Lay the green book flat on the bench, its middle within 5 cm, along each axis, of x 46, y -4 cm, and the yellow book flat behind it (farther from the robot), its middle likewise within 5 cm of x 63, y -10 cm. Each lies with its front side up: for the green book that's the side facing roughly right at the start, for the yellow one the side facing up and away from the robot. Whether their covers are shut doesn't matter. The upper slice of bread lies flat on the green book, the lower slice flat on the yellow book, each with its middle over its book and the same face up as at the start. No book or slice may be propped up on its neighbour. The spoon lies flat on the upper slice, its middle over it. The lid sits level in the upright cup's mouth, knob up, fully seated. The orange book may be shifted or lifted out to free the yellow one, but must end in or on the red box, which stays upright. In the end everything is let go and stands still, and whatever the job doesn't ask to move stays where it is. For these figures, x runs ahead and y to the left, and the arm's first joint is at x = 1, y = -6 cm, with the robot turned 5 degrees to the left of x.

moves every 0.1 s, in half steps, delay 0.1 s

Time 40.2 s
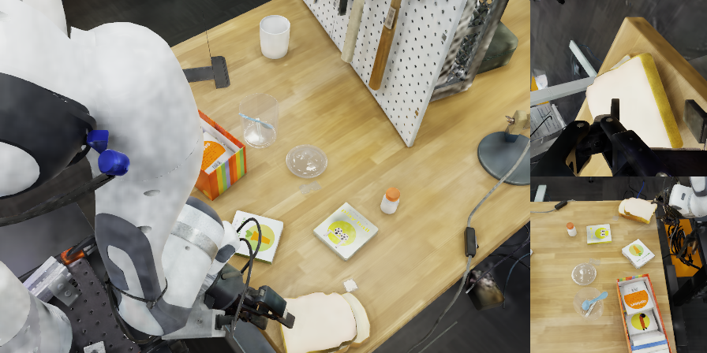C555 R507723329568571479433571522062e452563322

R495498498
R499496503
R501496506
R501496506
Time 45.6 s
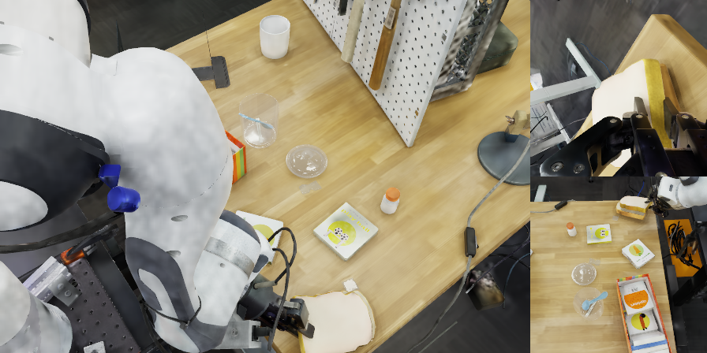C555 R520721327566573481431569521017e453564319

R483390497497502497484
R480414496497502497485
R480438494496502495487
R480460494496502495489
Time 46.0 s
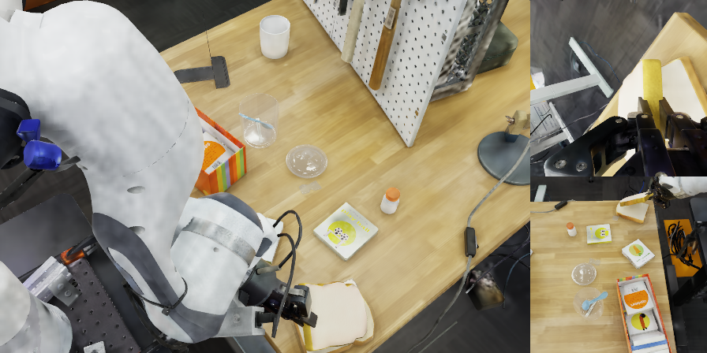C555 R520710327566572481431569521011e444558319

R480476496497502497490
R481482497497502499491
R484482498499502498491
R486482498
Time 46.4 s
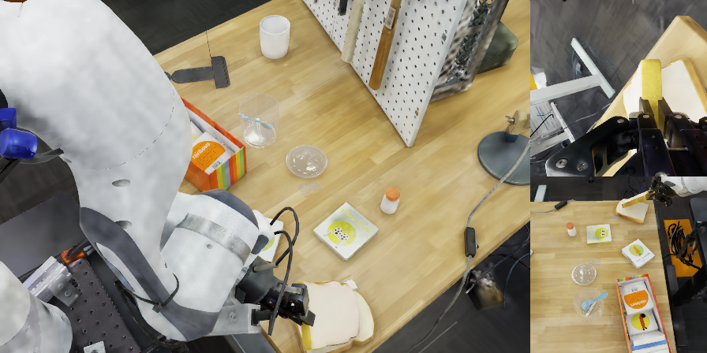C555 R519709327566572481431569521010e441556320

R490484498
R497488497
R502492499
R503498501
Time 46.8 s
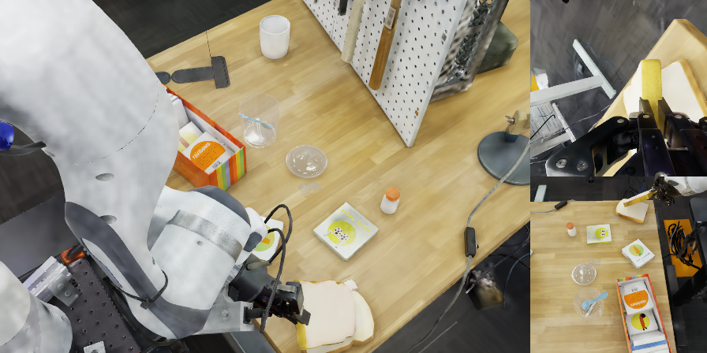C555 R517707327567572480431570521010e439555320

R503502501
R503504501
R503506501
R503504501
R503504501
R503504501
R503504501
R503504501
R503504501
R503504501
R503504501
R503504501
R503504501
R503504501
R503504501
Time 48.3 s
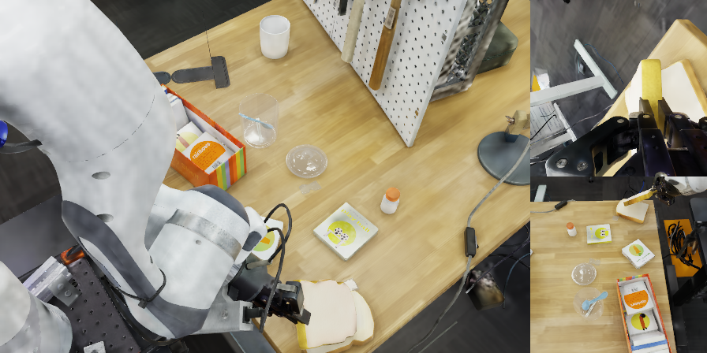C555 R517707327567572480432570521010e438555320

hold
hold
hold
hold
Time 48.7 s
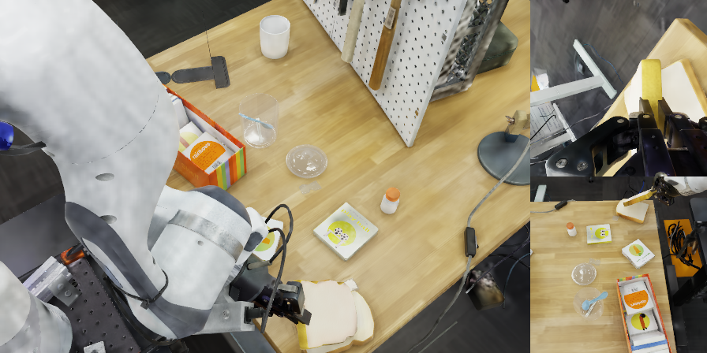C555 R517707327567572480431570521010e439555320

hold
R485488524494504496491
R470478546490506493491
R456468568485508491491
R457466559485504491491
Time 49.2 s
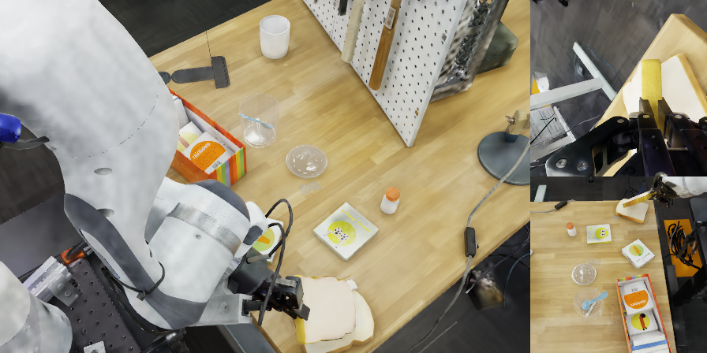C555 R516707332566572477432570523010e438555322

R450458555482504489491
R447450548481506487491
R442448552478508486491
R450452540482506489491
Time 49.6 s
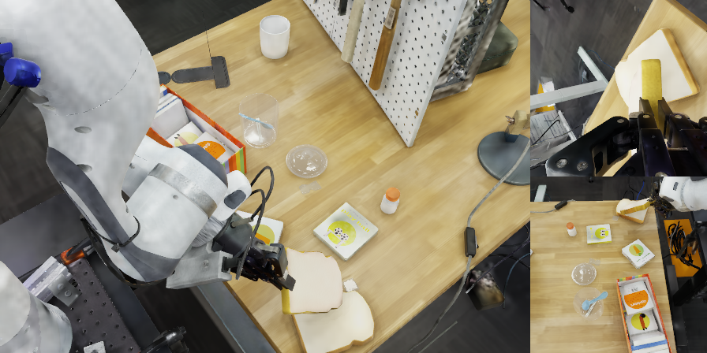C555 R509705343567568471435573522010e435554328

R449460543479506488491
R449468543479508488491
R444476552476508487491
R454482543480506489491
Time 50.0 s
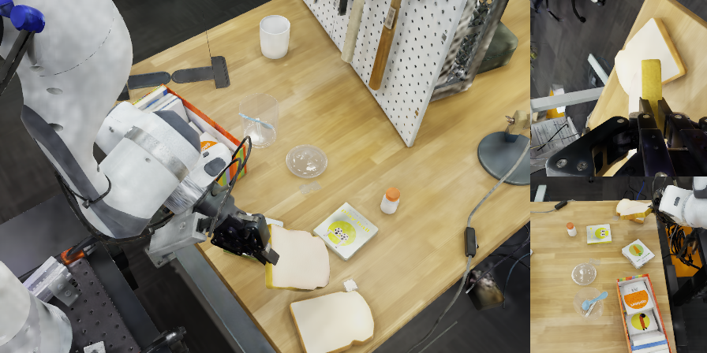C555 R503701353569563464440577520010e431554333

R453498546481506491491
R457512550481508493491
R453524561480510494491
R459526551482508495491
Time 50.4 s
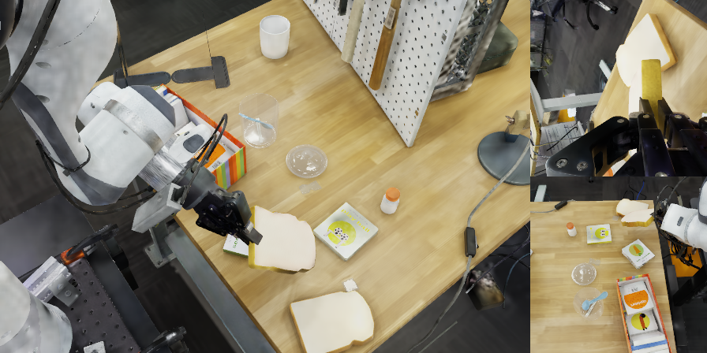C555 R496700361571557458444581516010e433556339

R459534554482510495491
R457540555482512495491
R453544561481514493491
R459538549484512494491
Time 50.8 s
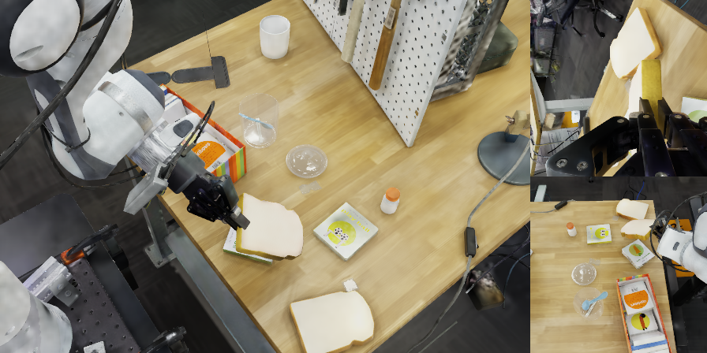C555 R490705370571552452447584512010e441563347

R462546541486510493491
R466552533486510493491
R477550517489508494514
R486548504489508496506
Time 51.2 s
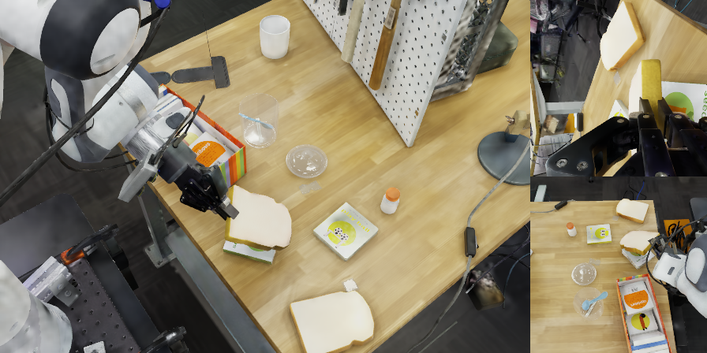C555 R485711378570549449448585511010e449571355

R496532491492506497521
R502516486492504497513
R505506487493502494529
R506500489493500494520
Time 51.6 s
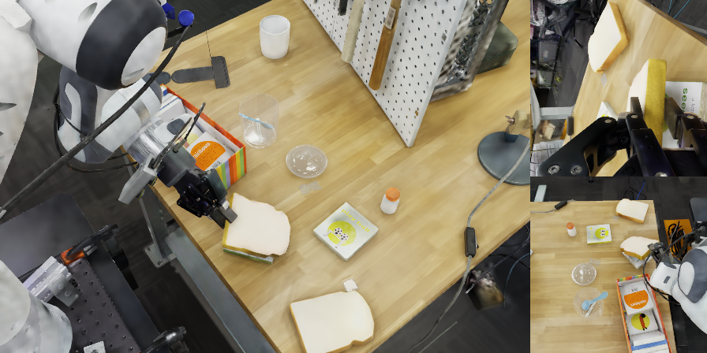C555 R485717378568550446448584512034e452577359

R500512491493500494515
R496524491493498494507
R494534492493498494500
R494536492493498494500
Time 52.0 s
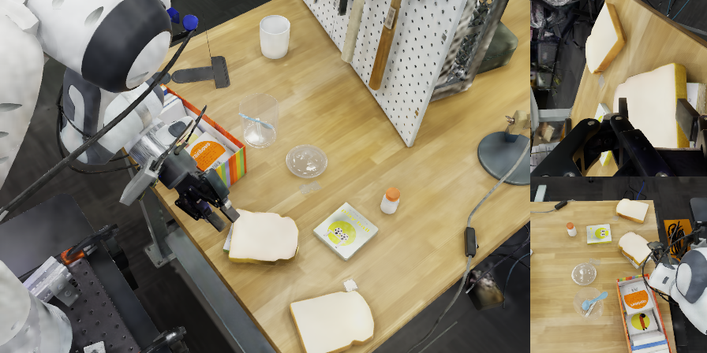C555 R484719378568550446448584512049e454579360

R497534493493498494500
R499522494493498494500
R502516495493498494500
R504512494494498492500
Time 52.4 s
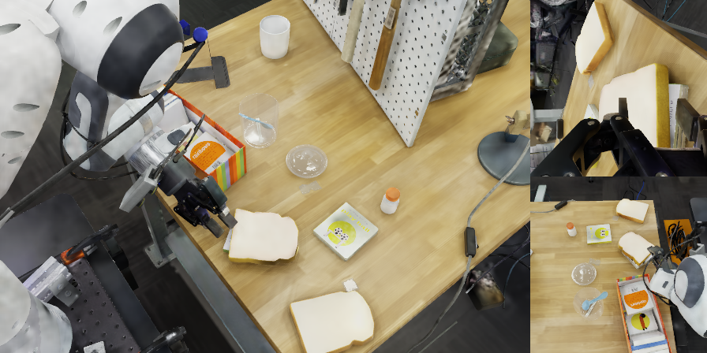C555 R483724378568550446447584512049e456583363

R504512494494498492500
R503514492494498492500
R503514492493498494500
R503510492493498494500
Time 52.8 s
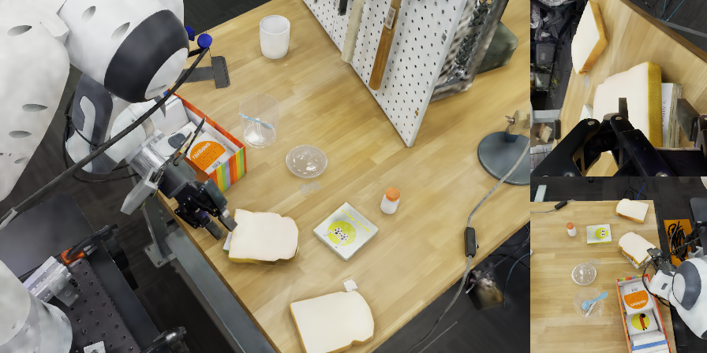C555 R483727378568550446448584512049e457586364

R503504492493496494500
R504498494493496494500
R503494492494496492500
R505492491494496492500
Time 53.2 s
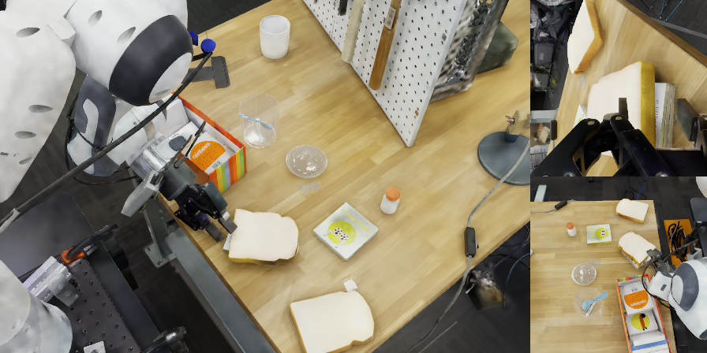C555 R483729378567550446447584512049e457587365

R505492491494496492500
R504494494495498494500
R500496496
hold
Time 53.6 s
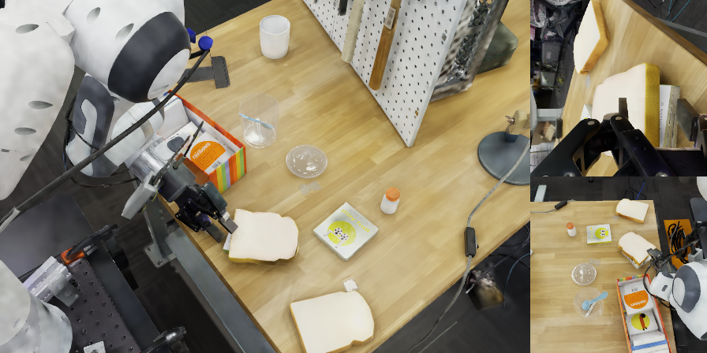C555 R483728377570546446450586509049e456588366

hold
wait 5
R484496509
R471492518
R470462520504504505500
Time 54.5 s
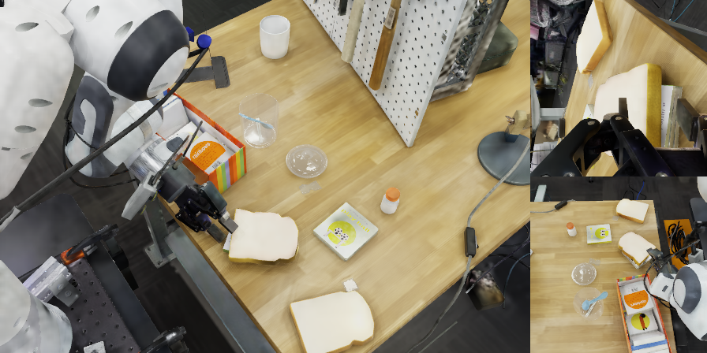C555 R483727377570546445451586509049e456587366

R472432521510508507500
R505428502521518512500
R537430481532524516500
R561446459539528522500
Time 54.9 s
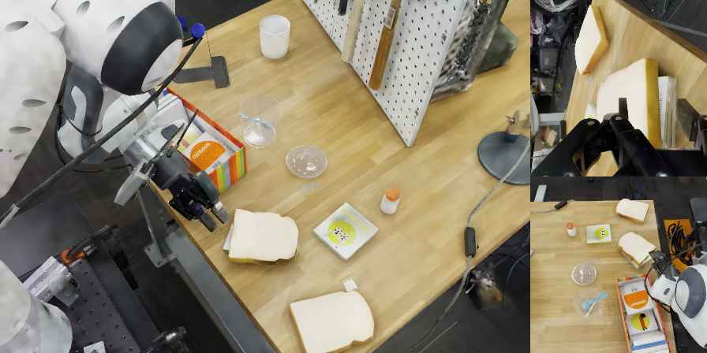C555 R481722381565552444449584520049e455582361

R569456445542530525500
R564462443542530525500
R555464447542528525500
R551464453543526522505
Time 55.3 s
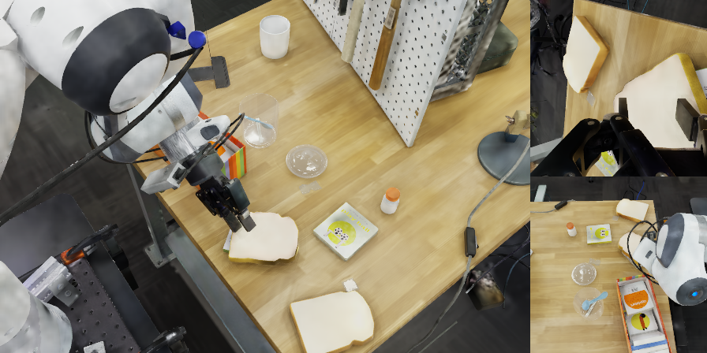C555 R494719373548570447447571546049e455572345

R551464457543526522505
R555466456543526522505
R559470456543526522500
R564476453542524520500
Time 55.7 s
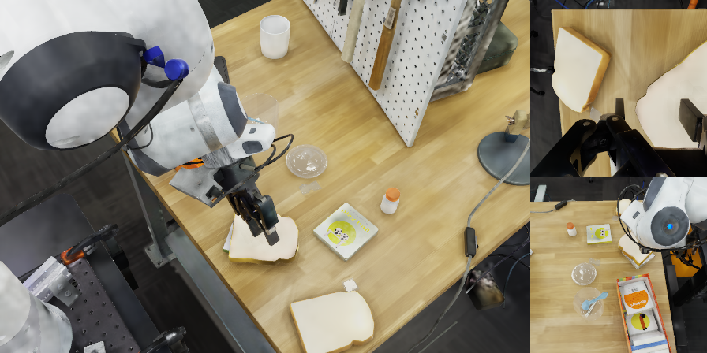C555 R505716367531584456450554568055e454566332

R569482453541524519500
R556486468532518512500
R559492471529516511500
R563498474529514511500
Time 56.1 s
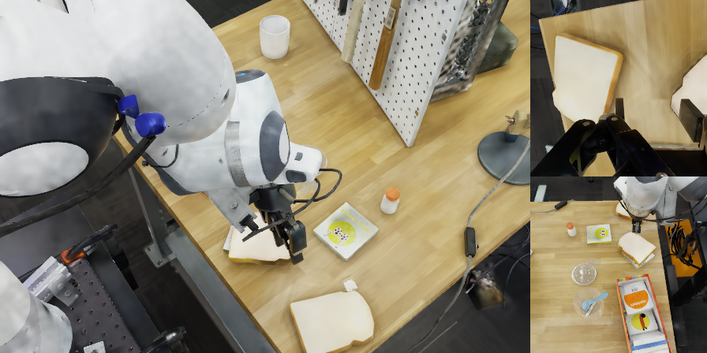C555 R514715359519593468457538582055e454564322

R568502476530514513500
R577514472530514513506
R583524469530512513506
R585530470529512511500
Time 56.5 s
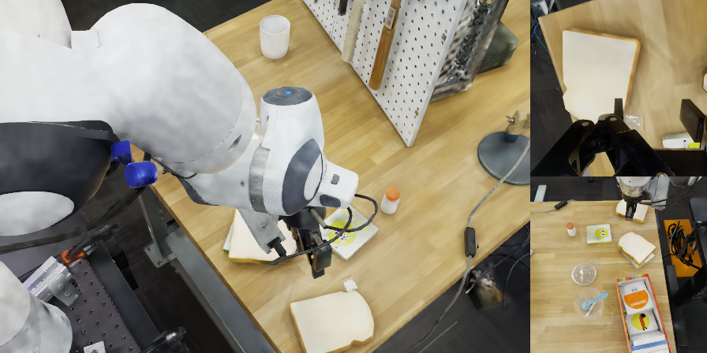C555 R525715353511597477464526590061e457567315

R569528482524508509500
R570530484523508507500
R574532484522506505500
R579532482522506505500
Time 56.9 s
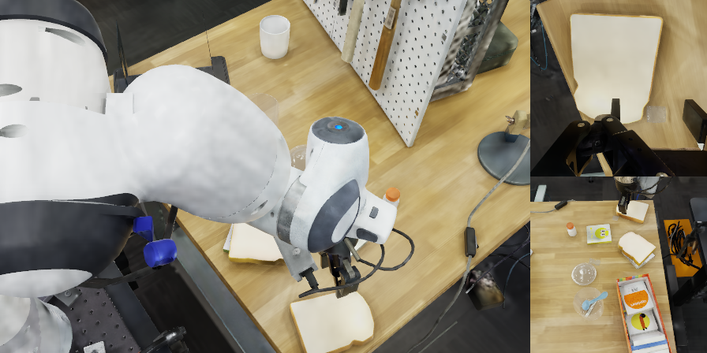C555 R534719347506599485469516594061e462573308

R571528483520504504500
R567528483518504505500
R558524487515504504500
R552520488512502503500
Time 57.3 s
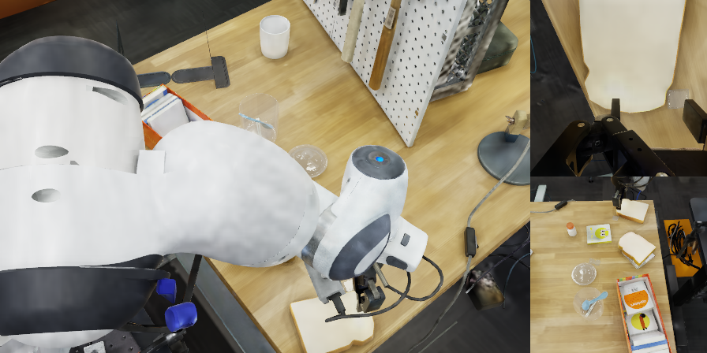C555 R543723343503600493473508596061e467579303

R545516488511502504500
R537512490508500503500
R531508490508500503500
R525506493505500502500
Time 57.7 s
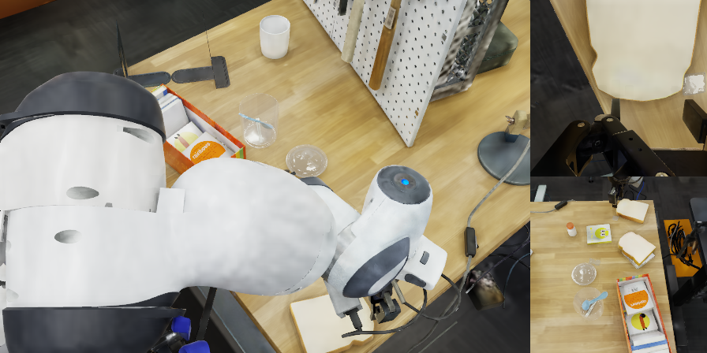C555 R549725341502600497476503597061e470584300

R523504492
R521502493503498503500
R521502493503498503500
R517500494
